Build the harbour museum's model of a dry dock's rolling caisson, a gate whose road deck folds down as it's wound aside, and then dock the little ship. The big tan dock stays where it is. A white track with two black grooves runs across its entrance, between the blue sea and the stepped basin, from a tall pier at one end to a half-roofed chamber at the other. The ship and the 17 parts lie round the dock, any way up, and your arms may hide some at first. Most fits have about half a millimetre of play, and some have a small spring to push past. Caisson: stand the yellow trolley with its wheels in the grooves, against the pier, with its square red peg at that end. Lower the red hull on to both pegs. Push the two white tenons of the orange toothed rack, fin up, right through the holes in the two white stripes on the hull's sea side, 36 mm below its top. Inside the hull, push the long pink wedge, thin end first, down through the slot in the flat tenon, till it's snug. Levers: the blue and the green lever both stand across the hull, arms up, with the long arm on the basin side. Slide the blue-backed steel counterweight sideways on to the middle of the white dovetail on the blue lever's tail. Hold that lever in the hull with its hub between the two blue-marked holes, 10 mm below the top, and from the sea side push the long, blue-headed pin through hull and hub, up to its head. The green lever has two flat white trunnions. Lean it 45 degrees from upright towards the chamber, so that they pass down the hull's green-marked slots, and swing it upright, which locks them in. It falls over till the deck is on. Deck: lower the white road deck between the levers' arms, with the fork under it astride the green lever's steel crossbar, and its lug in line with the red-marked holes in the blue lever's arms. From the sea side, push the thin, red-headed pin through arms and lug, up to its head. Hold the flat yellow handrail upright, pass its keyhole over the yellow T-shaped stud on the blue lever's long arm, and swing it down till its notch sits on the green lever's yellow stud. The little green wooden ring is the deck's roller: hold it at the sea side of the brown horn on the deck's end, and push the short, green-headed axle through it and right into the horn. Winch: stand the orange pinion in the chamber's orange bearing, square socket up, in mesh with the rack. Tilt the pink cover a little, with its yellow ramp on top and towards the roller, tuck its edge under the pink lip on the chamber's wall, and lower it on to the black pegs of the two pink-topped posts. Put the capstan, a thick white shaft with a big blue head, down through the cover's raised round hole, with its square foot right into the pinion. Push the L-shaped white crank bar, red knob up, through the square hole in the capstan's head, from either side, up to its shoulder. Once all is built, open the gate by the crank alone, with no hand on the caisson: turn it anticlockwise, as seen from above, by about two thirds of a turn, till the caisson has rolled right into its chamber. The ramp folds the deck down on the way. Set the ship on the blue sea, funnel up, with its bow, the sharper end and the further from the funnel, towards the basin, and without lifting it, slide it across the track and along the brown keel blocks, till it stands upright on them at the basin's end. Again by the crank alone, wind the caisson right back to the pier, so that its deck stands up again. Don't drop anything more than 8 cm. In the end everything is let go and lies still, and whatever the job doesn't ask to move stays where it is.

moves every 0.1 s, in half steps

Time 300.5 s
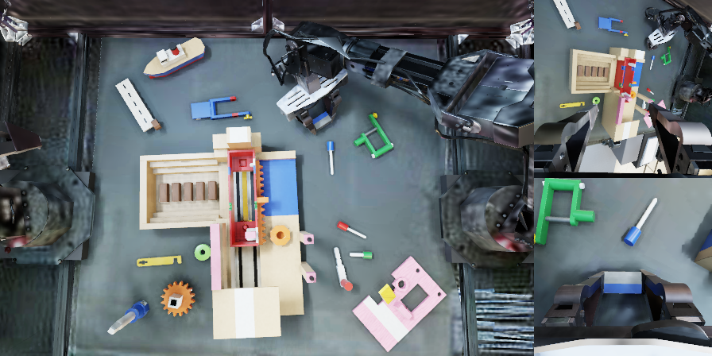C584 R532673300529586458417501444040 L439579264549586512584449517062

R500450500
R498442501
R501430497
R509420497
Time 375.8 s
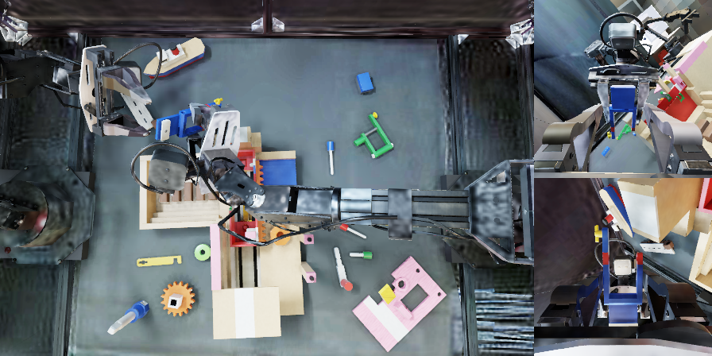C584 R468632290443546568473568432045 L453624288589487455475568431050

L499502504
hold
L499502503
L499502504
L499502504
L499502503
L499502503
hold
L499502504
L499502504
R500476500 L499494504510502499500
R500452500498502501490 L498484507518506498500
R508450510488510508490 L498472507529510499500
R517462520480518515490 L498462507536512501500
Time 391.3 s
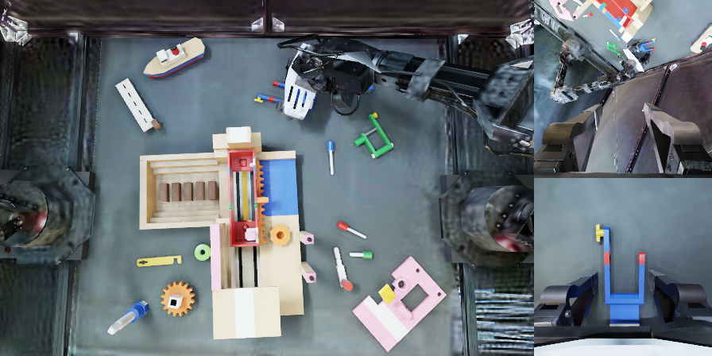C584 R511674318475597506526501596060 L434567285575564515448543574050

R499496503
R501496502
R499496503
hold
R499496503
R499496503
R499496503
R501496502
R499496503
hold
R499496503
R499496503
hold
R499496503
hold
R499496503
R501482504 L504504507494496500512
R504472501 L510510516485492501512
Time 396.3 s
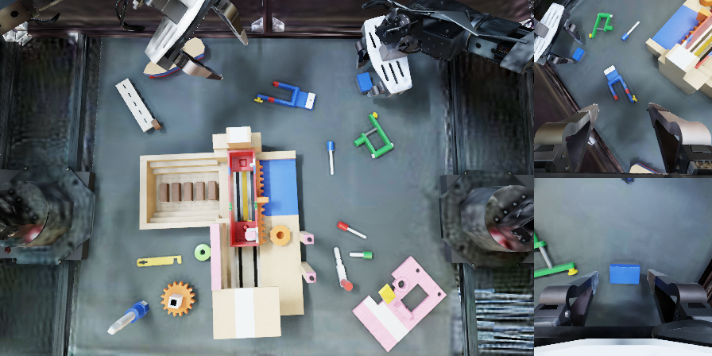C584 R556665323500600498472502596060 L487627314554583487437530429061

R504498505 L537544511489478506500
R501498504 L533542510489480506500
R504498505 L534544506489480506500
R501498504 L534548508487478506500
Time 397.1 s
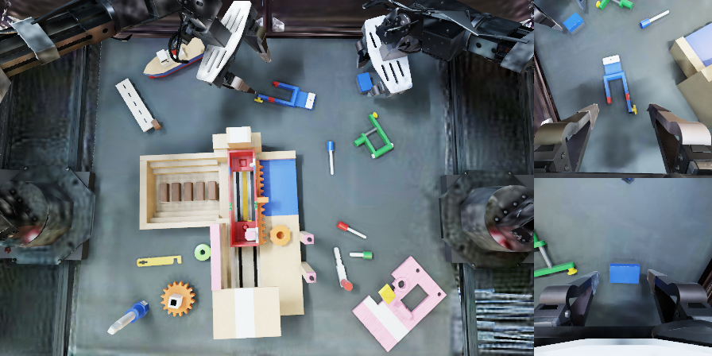C584 R556665323500600498472502596060 L498650317549586485457509410061

L527538504491482503500
R501498504 L525536504492480503500
L520526504494484502500
L518516504496488501500
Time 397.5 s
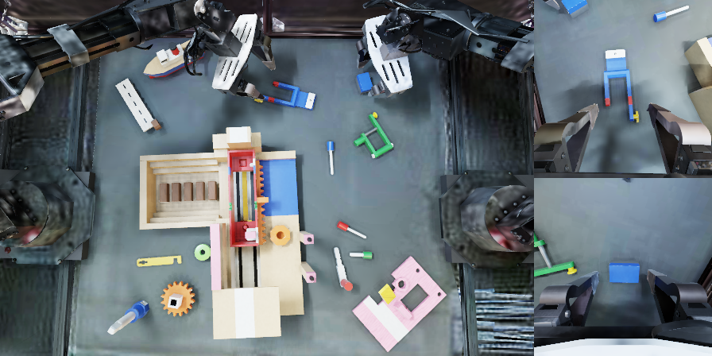C584 R556665324500600498473502596060 L501660318548587485467502406061

L517512507498488501500
L515510508497490499500
L512500504499494498500
L511494503499494498500
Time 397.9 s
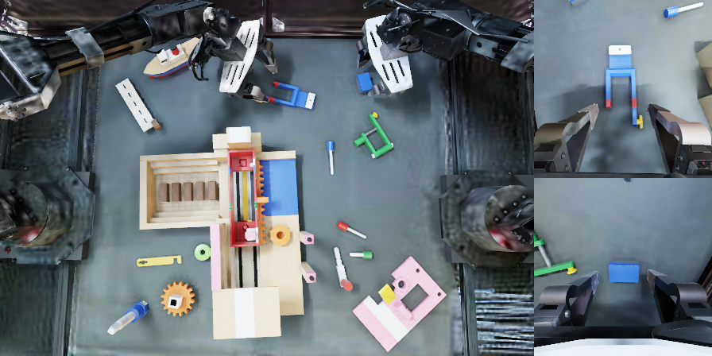C584 R557665324500600498473502596060 L503666319547587485472499404061

L511492503
L513492502
L515490499501498497500
L513484500
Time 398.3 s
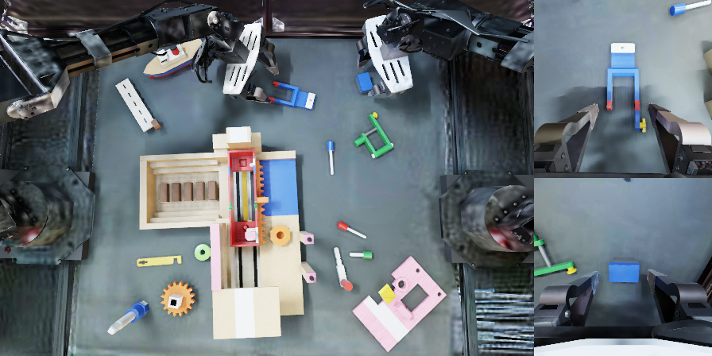C584 R557665324500600499473501596060 L504668319547587485473498404061

L513484500
L512486498
L511484496
L510478499
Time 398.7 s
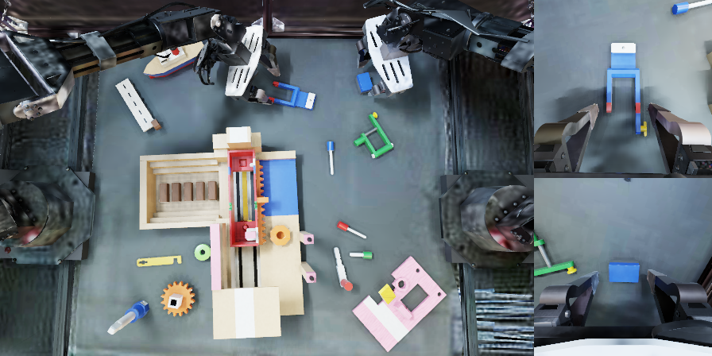C584 R557665324500600499473501596060 L505670319547587485473498404061

L508476499
L508474499
L506476498
L506476498
L506474500
L506476498
L506476498
L506474498
L506474498
L506474498
L506476500
L506478500
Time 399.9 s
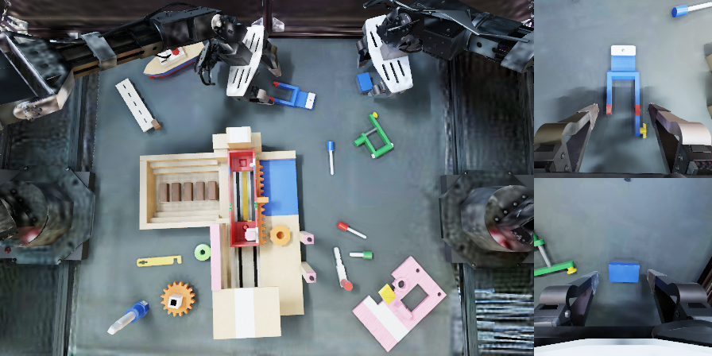C584 R557665324500600499473501596060 L505669319548587485474498404061

L503480503
L503482503
L501484504
L501484504
L503484503
L501488504
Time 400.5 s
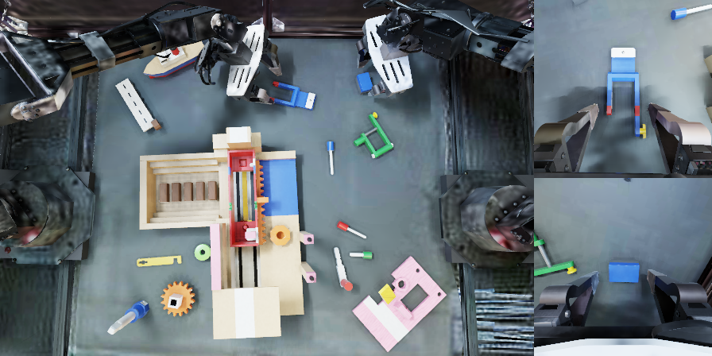C584 R557665324500600499473501596060 L505668319548587486474499404061

L503488501
L501488502
L501488502
L501490502
L501492502
L501492502
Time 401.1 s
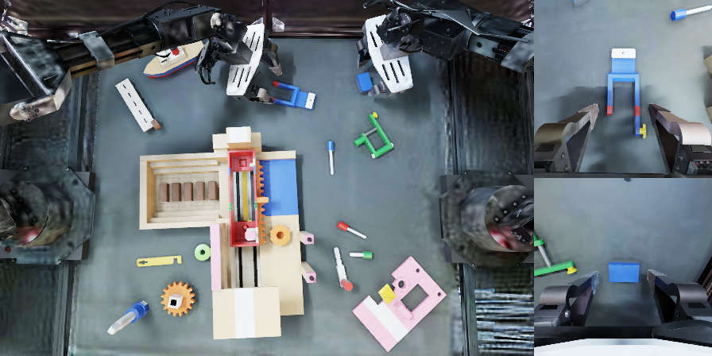C584 R557665324500600499473501596060 L506668319548586486474499404061

L500494500
L501496502
hold
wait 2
L506506498500496500500
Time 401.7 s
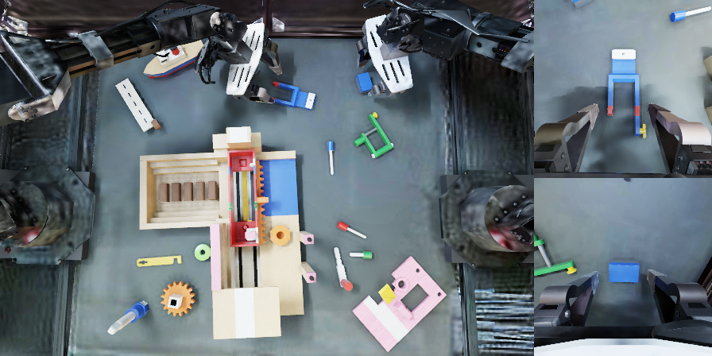C584 R557665324500600499473501596060 L506667319548586486474499404061

L509518495500492500500
L512524492500494500500
L511534488
L501536491
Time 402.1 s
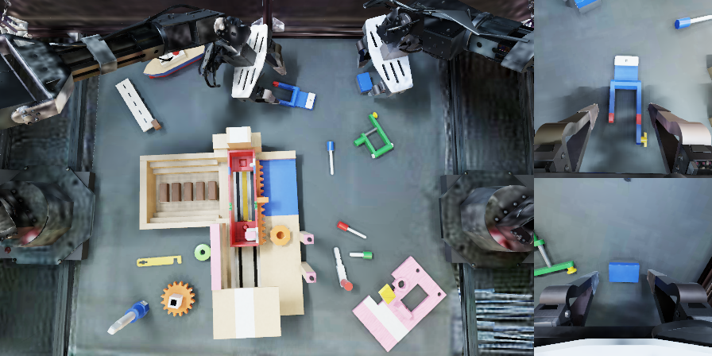C584 R557665324500600499473501596060 L508668318550586489477501403061

L499536492
L500534494
L501534496
L501530496
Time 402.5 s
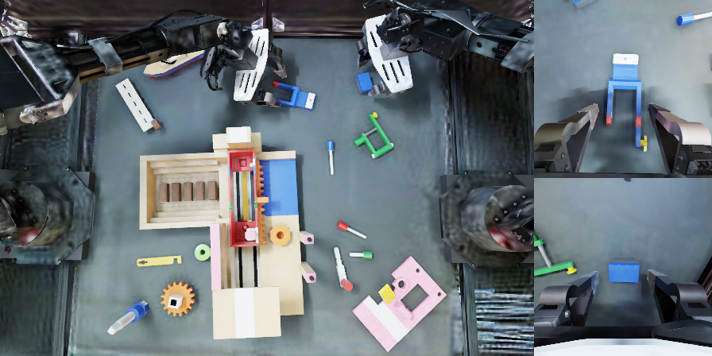C584 R557665324500600499473501596060 L509670318550586488477500403061

L501528496
L499526496
L499526496
L501526496
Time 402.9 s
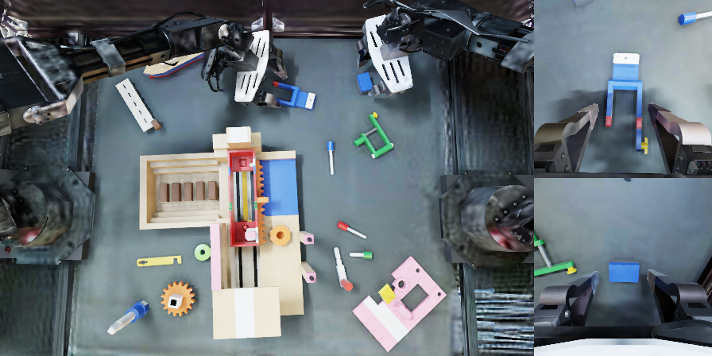C584 R557665324500600499473501596060 L509672318550586489478500403061

L500526494
L499526496
L501524496
L499526496
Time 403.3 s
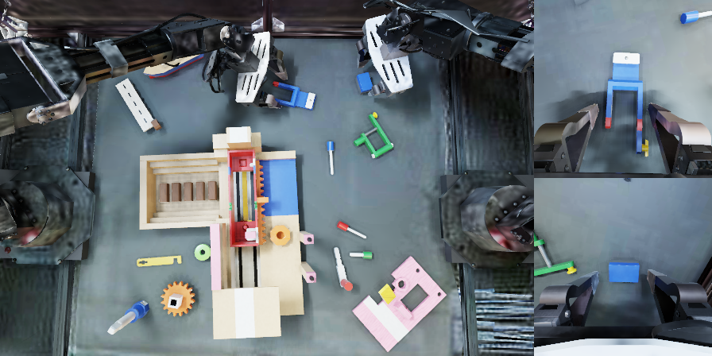C584 R557665324500600499473501596060 L509673318550586488478500403061

L498524494
L498520494
L498518494
L496520495
L497520497
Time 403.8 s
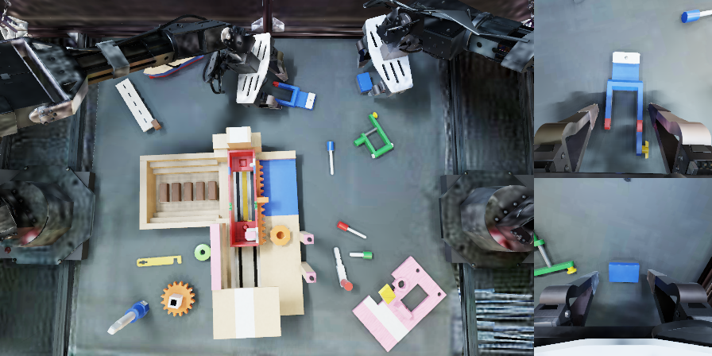C584 R557665324500600499473501596060 L510674318550586488478500403061

L497516497
L499512498
L497512497
L497512497
L497514497
L497514497
L497514497
L497512497
L497512497
L496512495
L494512496
L494512496
L494510496
L496508495
L496506495
L497502497
L497500497
L497498497
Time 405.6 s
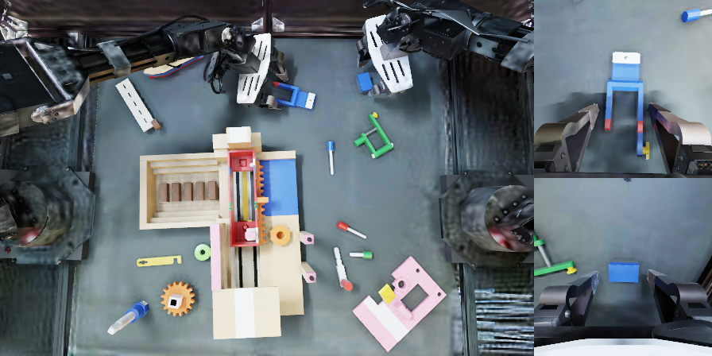C584 R557665324500600499473501596060 L510674318550586488477500403061

L497500497
L497498497
L497498497
L497498497
L497498497
L497498497
L497500497
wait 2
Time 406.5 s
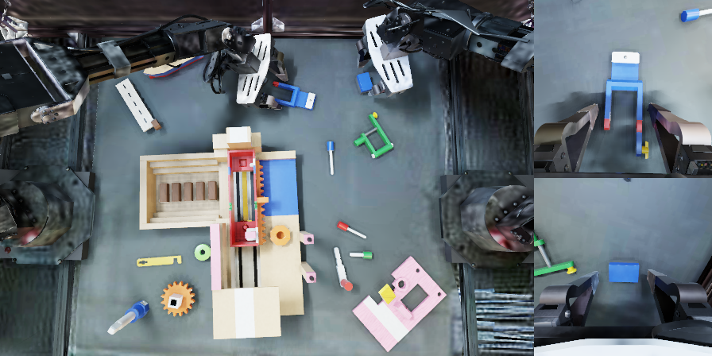C584 R557665324500600499473501596060 L510674318549586488477499403061

L499498498500500500460
L499500498500500500460
L499500498500500500460
L499500498500500500460
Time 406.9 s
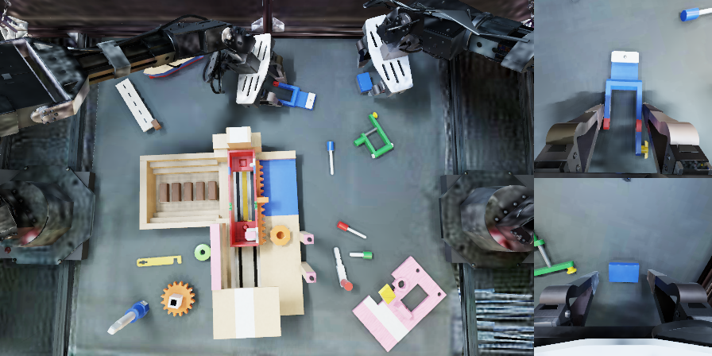C584 R557665324500600499473501596060 L509674318549586488477499403045

L499500498500500500460
L500500500500498500460
hold
hold
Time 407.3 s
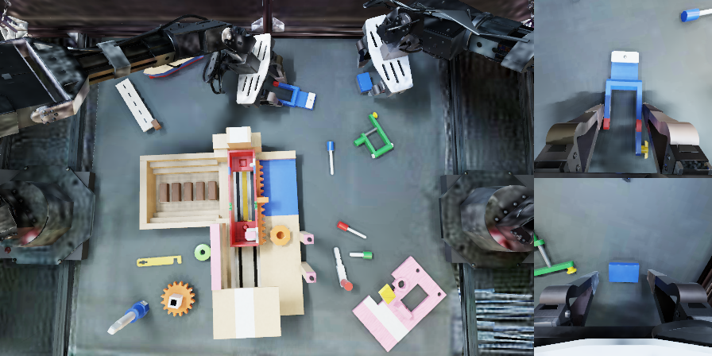C584 R557665324500600499473501596060 L510674318549586488478499403045

hold
hold
hold
hold
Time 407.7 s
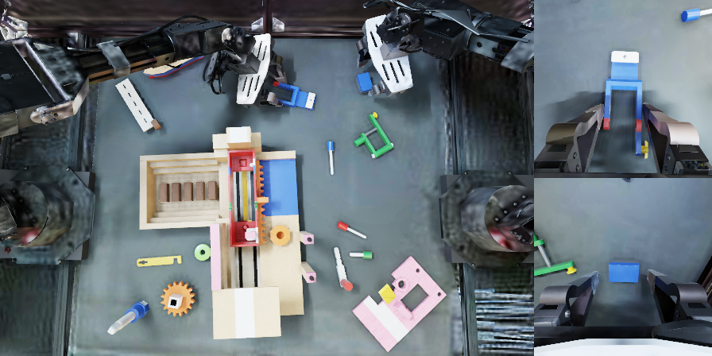C584 R557665324500600499473501596060 L510674318549586488478499402045

hold
R500510500
R498520501
R500528500
R503532495
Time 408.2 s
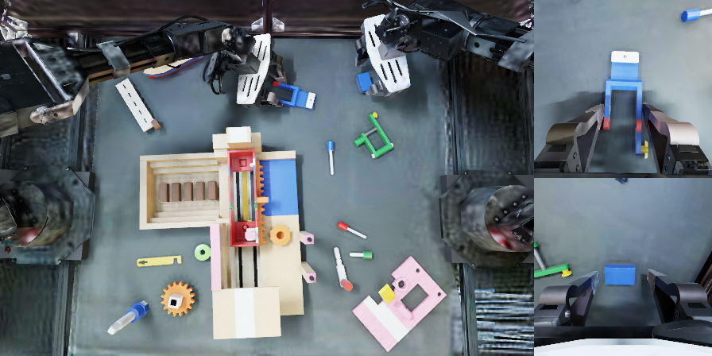C584 R556666325499600500473499596060 L510674318549586488478499402045

R506530494
R506530492
R507532489
R508530487
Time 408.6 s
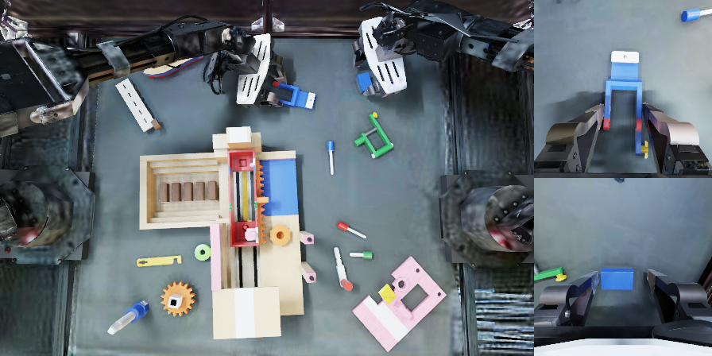C584 R555669326499600501473499596060 L510674318549586488478499402045

R509526489
R508524487
R508522487
R508522487
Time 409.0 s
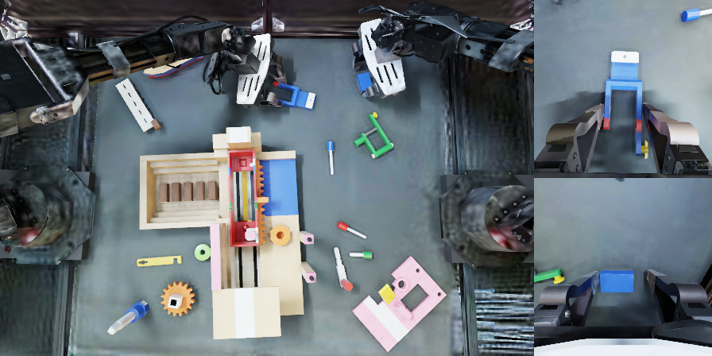C584 R555670326499600501473499596060 L510674318549586488478499402045

R508520487
R509518489
R508516487
R508516487
R508516487
R508516487
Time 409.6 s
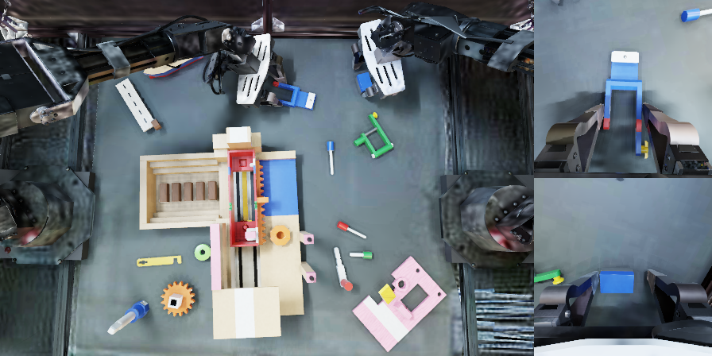C584 R555671325499600501473499596060 L510674318549586488478499402045

R508516487
R506512492
R503506495
R503506495
R503504495
R503504495
R503504495
R501504497
R501504497
R501504497
R501504496
R501504496
R501504497
R501504497
R501504497
R501504497
R501502497
R501502496
R501502497
hold
R501502497
R501502497
R501502497
R501502496
hold
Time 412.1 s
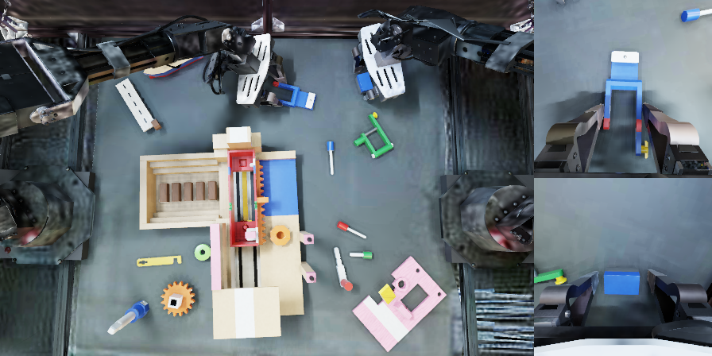C584 R556672324500600499473501596060 L510674318549586488478499402045

hold
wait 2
R500502500502498499460
R502502499500498500460
R501500502500500500460
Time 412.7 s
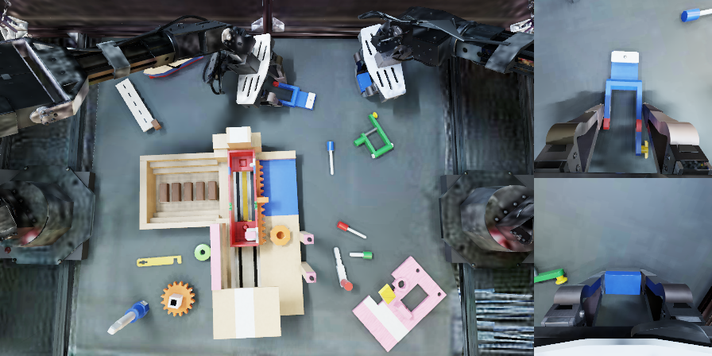C584 R557672324500600499472501596040 L510674318549586488478499402045

R498498501500500500460
R497500499500500500460
R498500501500498500460
hold
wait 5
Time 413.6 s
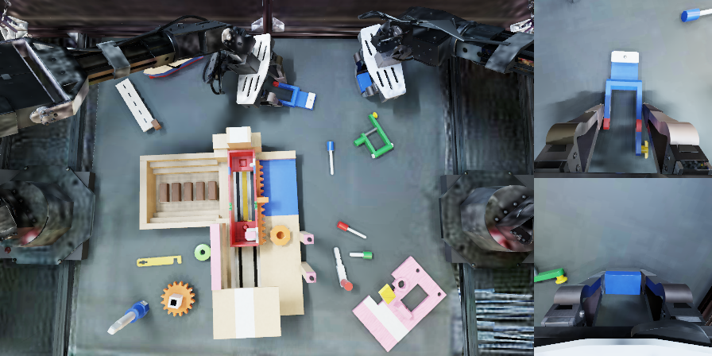C584 R557672324500600499472501596040 L510674318549586488478499402045

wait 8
R500484500
R500466500
R497452499
R492438503504498501490
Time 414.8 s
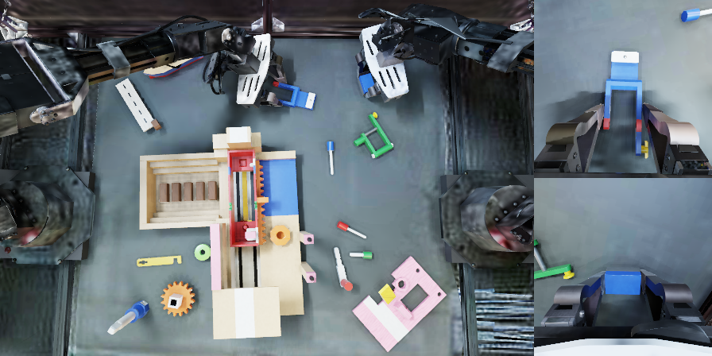C584 R558670323502600496472504596040 L510674318549586488478499402045

R471440501508496497490
R449446498508494493490
R427456501509500497490
R414468508508506499490
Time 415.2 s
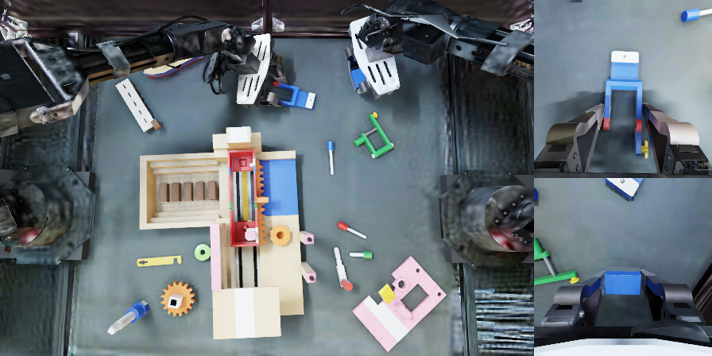C584 R551664322506600499470503595040 L510674318549586488478499402045

R425480510504508501490
R425484510503512503490
R422484512504514505490
R439486508504510505490
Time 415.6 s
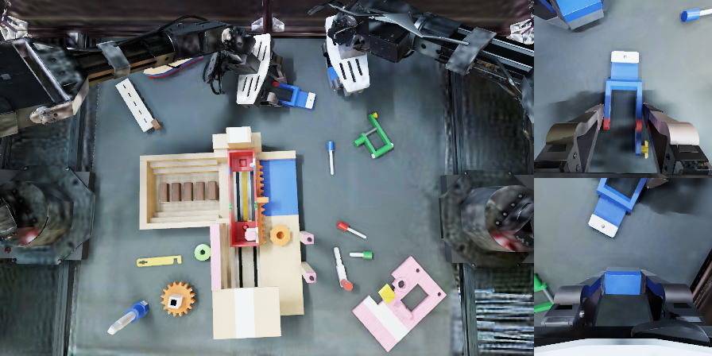C584 R537663324506600499478502597040 L510674318549586488478499402045

R441488507504510505490
R444490510503514508490
R453490511503512508490
R461496509501510508490
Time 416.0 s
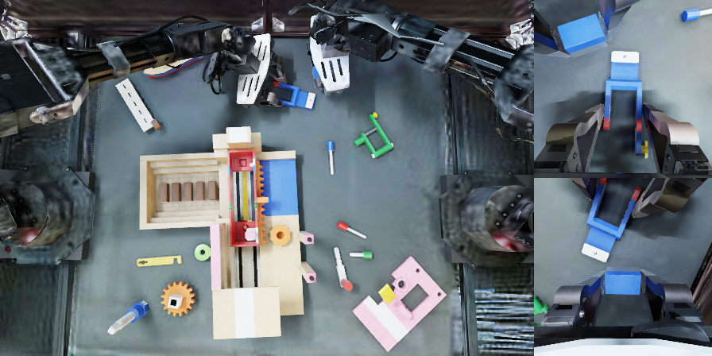C584 R530664325504600499484502599040 L509674318549586488478499402045

R468498511501510508490
R474498511501508508490
R480496509503504508490
R487498506504504505490
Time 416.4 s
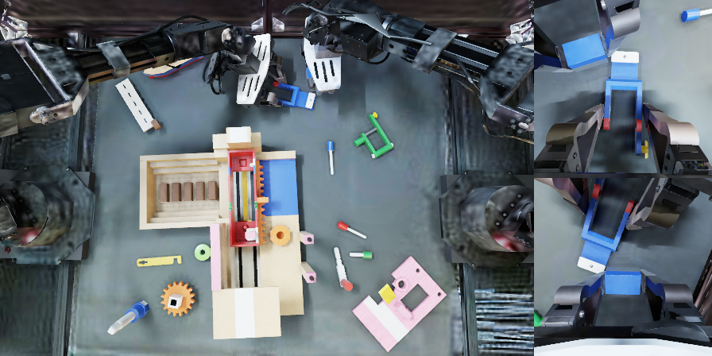C584 R527667325502600497487503599040 L509674318549586488478499402045

R489500506504502505490
R491500505
R493500504
R496502501
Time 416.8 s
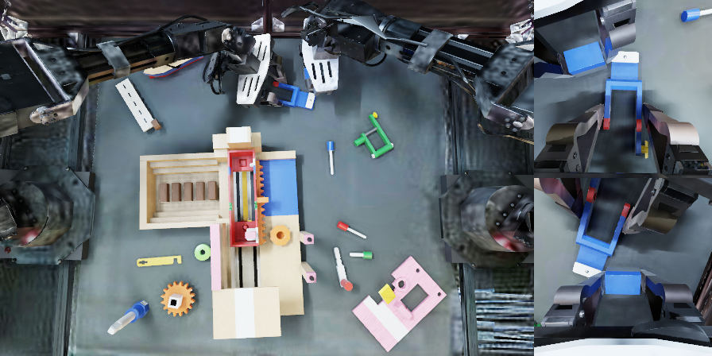C584 R525669326501600498488502599040 L509674318549586488478499402045

hold
R499496498
R499492498
R499492498
R499492498
R499492498
R499492498
R499492498
R499492498
R500492500
R498490501
R499492498
R499492498
R499494498
R497496499
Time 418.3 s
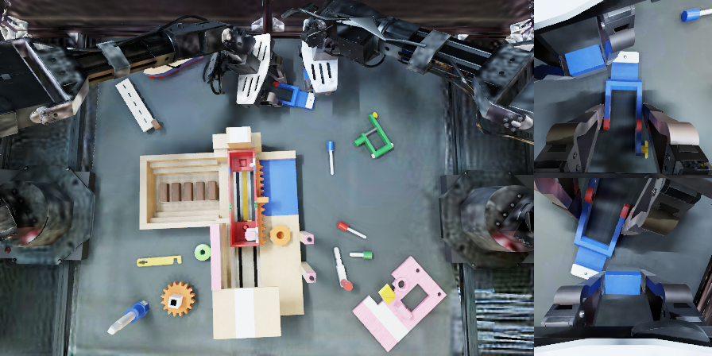C584 R525670326500600499488501599040 L509674318549586488478499402045

R499498498
R497500497
hold
R499498496
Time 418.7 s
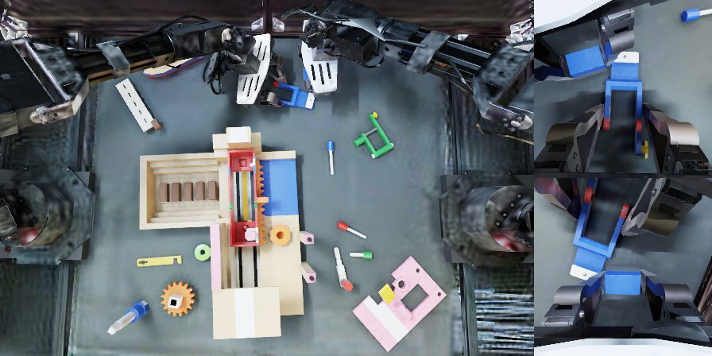C584 R525670326500600499488501599040 L509674318549586488478499402045

R499496496
R499496496
R499496496
R499494496
R499494496
R497494497
R497494499
R497494499
R499494498
R499494496
R499494496
R497494497
R497494499
R499494498
R499492498
R497494499
R497494499
R499492498
R499492498
R499494496
R497494499
R499494496
R497494499
R497494499
R497492499
R497492499
R498492501
R498492501
R498492501
R498492501
R498492501
R500494500
R498492501
R498492501
R498492501
R498494501
R498494501
R498494501
R498494501
R499494503
R501494502
R501494502
R501494502
R501496502
R500496500
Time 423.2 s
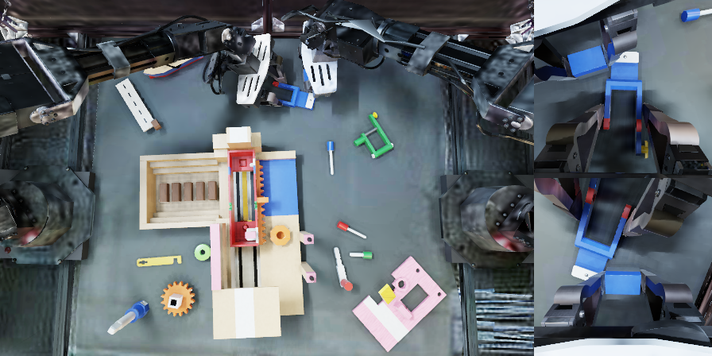C584 R525670326500600499488501599040 L509674318549586488478499402045

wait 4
R499500498
R499498496
R497500492
R496500489
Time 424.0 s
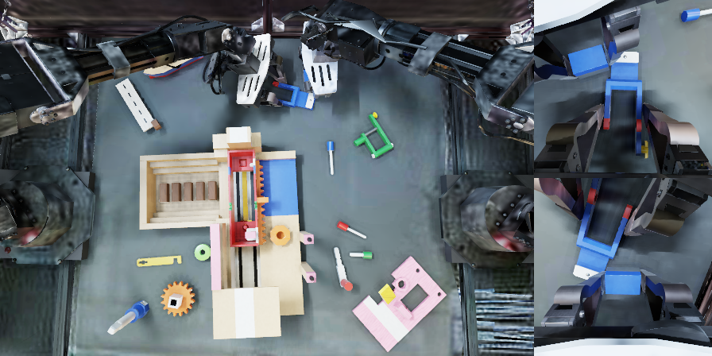C584 R525670325500600499489501599040 L509674318549586488478499402045

R496500489
R496502489
R498502488
R496500489
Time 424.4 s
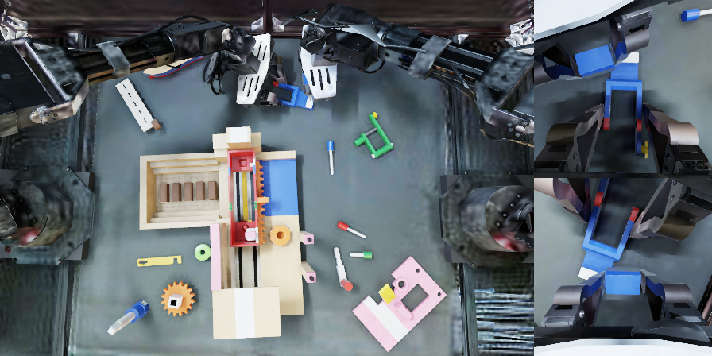C584 R525670324500600499489501599040 L510674317549586488478499402045

R499502492
R500502494
R500506494
R499506492
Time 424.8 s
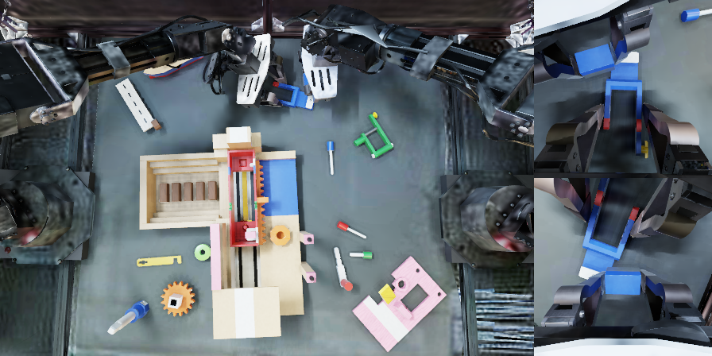C584 R525670323499600500489500599040 L510674317549586488478499402045

R502508493
R502506493
R504506494
R504504492
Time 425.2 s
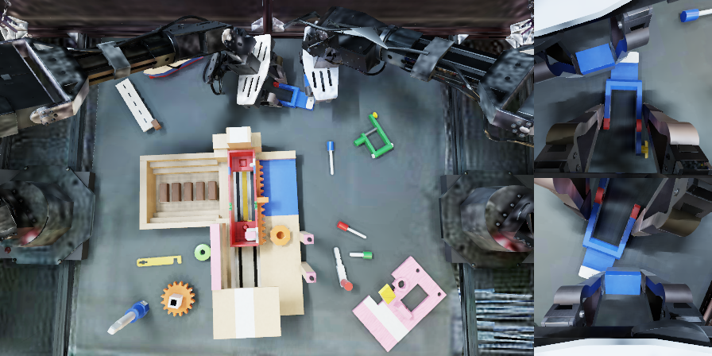C584 R526671323500600500489500599040 L510674317549586488478499403045

R506506494
R507504496
R505504496
R505504496
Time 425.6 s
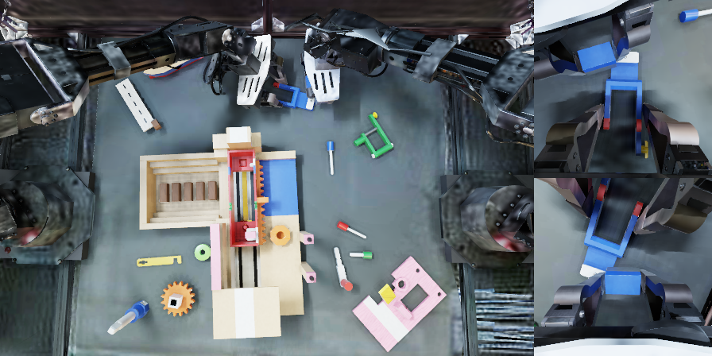C584 R526671322499600500489500599040 L510674317549586488477499403045

R508504497
R509504497
R509504497
R510504499 L497500503
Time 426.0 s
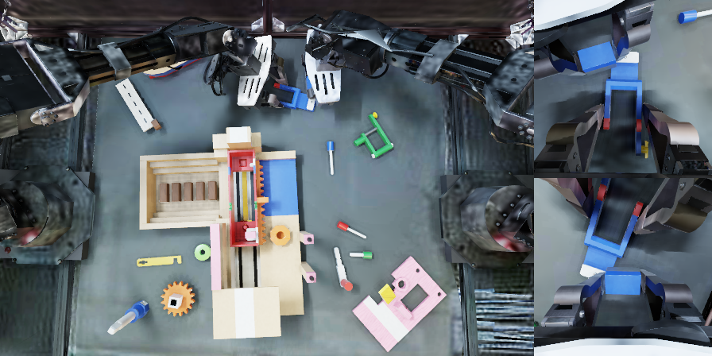C584 R527671322499600500489500599040 L510674316549586488477499403045

R509506497499504498490 L497502503
R510506499499510498490 L497500503
R510506499499514496490 L496500506
R510506499499514496490 L496500506
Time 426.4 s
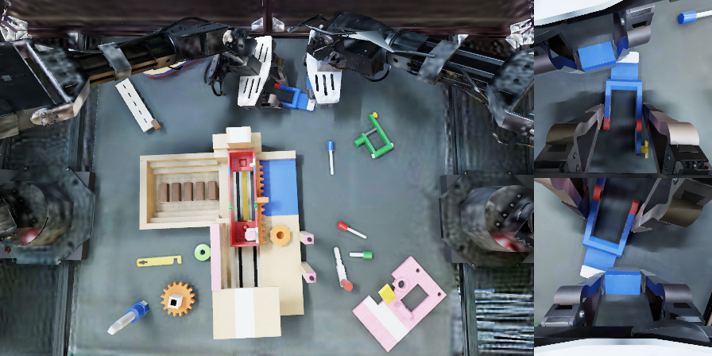C584 R527671322499600500494500600040 L510674316549586488477499403045

R509506497497514497490 L496500506
R509506497497514499490 L496500506
R509506497497514499490 L496500506
R509504497499514498490 L496500506
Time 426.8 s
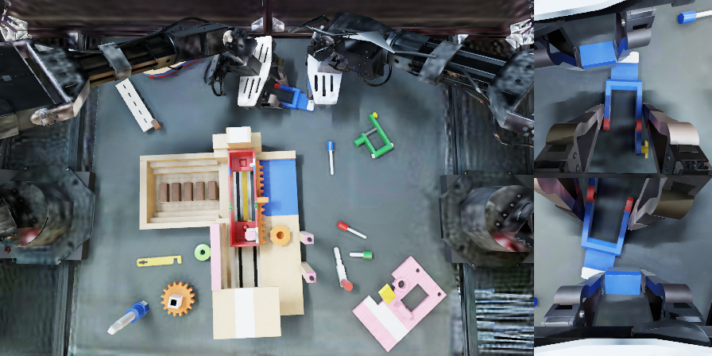C584 R528671321499600500503500600040 L510674316549586488477499403045

R509506497499514496490 L496500506
R508506499499514496490 L496500506
R508506499497514499490 L497498505
R508506497497514499490 L496500506
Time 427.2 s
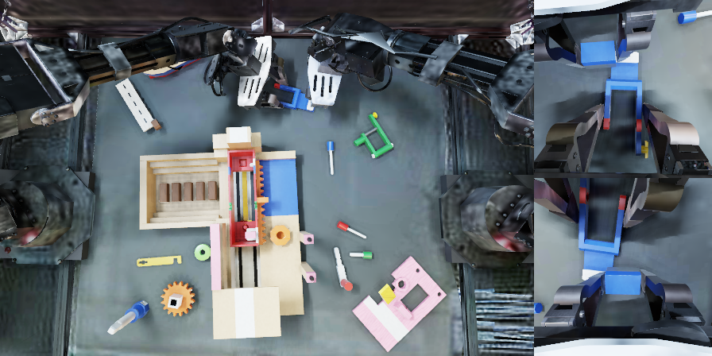C584 R528671321499600500512500599040 L510674316549586488477499403045

R508504499499510498490 L497500503
R506504500 L497500503
R506506500 L497500503
R506504500 L497500503
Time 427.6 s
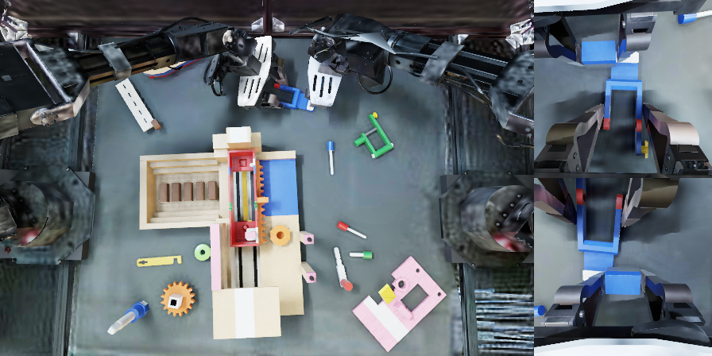C584 R528671321499600500516500599040 L510674316549586488477499403045

R506504500 L497500503
R506504500 L497500505
R506504500 L497500505
R506504500 L497500503
R506504498 L497500503
R506504498 L499498504
R506504500 L497498505
R506504498 L497500503
R506504498 L497498505
R506504500 L497500505
R506504500 L497500505
R506504498
R506504498 L497498505
R506504500 L497500505
R506504500 L497498505
R506504498
R506504500 L497498505
R506504498 L497498505
R506504498 L497500503
R506504500
R506504498
R506504498
R504504501 L497500505
R506504500
R506504500
R504504501
R506504500
R505504496497506499490
R504504492497510499490
R503502489497512499490
R501502485499512498490
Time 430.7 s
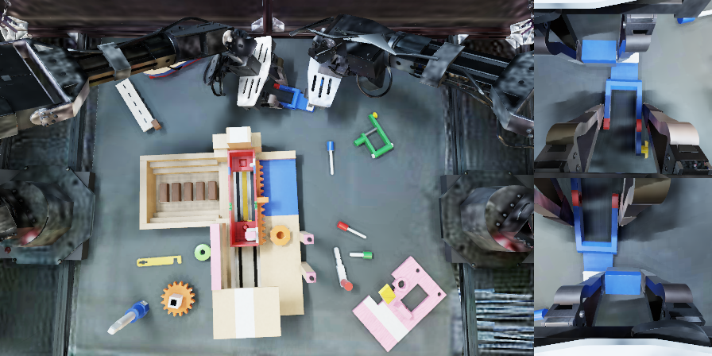C584 R528671320499600500523500597040 L510674316549586487477499403045

R500502487499502498490
R499502492499492496490
R497502492497486499490 L499500504
R497502492497482497490 L499500504
